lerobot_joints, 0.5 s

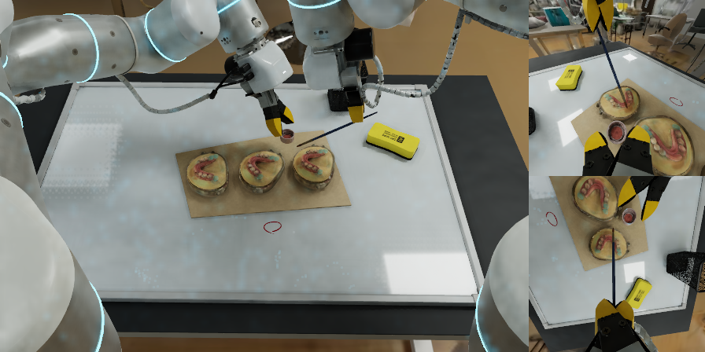R joints -101 47 3 93 -90 -5 55, 765 -176 163, -4 -23 -97, 99 -17 0, 3. L joints 89 26 30 64 35 16 22, 823 -43 74, -42 -49 -76, -76 65 0, 30. Camera 62 29 838, 64 -2 -77, -3 -100 0
{"right_j1.pos": -101.5, "right_j2.pos": 47.4, "right_j3.pos": 3.2, "right_j4.pos": 93.4, "right_j5.pos": -90.1, "right_j6.pos": -4.9, "right_j7.pos": 55.0, "right_grip.pos": 2, "left_j1.pos": 88.9, "left_j2.pos": 26.5, "left_j3.pos": 30.0, "left_j4.pos": 64.2, "left_j5.pos": 34.8, "left_j6.pos": 16.1, "left_j7.pos": 21.7, "left_grip.pos": 23}

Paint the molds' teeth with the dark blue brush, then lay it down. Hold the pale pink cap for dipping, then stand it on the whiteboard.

{"right_j1.pos": -100.3, "right_j2.pos": 49.1, "right_j3.pos": -0.2, "right_j4.pos": 95.6, "right_j5.pos": -91.7, "right_j6.pos": -2.1, "right_j7.pos": 52.1, "right_grip.pos": 0, "left_j1.pos": 88.9, "left_j2.pos": 26.5, "left_j3.pos": 30.0, "left_j4.pos": 64.2, "left_j5.pos": 34.8, "left_j6.pos": 16.1, "left_j7.pos": 21.7, "left_grip.pos": 0}
